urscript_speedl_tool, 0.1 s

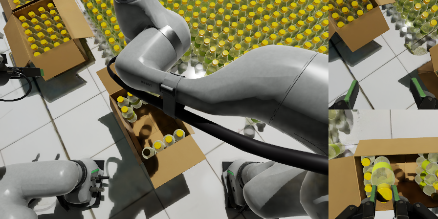R -71 596 307, 1 100 -2, 48 -2 -88, 30. L -488 527 295, 0 88 48, 100 0 0, 91. Camera 929, -4 96 28, 100 4 0

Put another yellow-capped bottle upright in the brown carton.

speedl(in_tool([0.009, 0.001, 0.143, 0.00, 0.00, 0.00]), a=5) # right
rq_move(255) # right
speedl(in_tool([0.000, 0.000, 0.000, 0.00, 0.00, 0.00]), a=5) # left
rq_move(0) # left
